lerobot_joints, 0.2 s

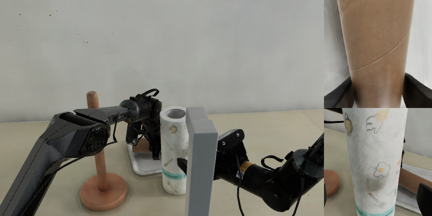R joints 38 88 -13 1 -59 1, 286 -99 168, 80 56 -21, 57 -82 0, 100. L joints -35 144 -120 2 44 -115, 496 -27 39, 39 -22 -89, 90 -13 42, 50. Camera -257 37 613, 87 -7 -50, -9 -100 0
{"right_j1.pos": 38.0, "right_j2.pos": 88.1, "right_j3.pos": -12.5, "right_j4.pos": 0.7, "right_j5.pos": -59.2, "right_j6.pos": 0.8, "right_grip.pos": 100, "left_j1.pos": -34.8, "left_j2.pos": 144.1, "left_j3.pos": -119.8, "left_j4.pos": 1.9, "left_j5.pos": 43.7, "left_j6.pos": -115.0, "left_grip.pos": 50}

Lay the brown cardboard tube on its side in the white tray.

{"right_j1.pos": 38.2, "right_j2.pos": 88.4, "right_j3.pos": -12.6, "right_j4.pos": 1.3, "right_j5.pos": -59.4, "right_j6.pos": 0.8, "right_grip.pos": 100, "left_j1.pos": -34.8, "left_j2.pos": 144.3, "left_j3.pos": -119.0, "left_j4.pos": 1.4, "left_j5.pos": 43.8, "left_j6.pos": -114.7, "left_grip.pos": 42}
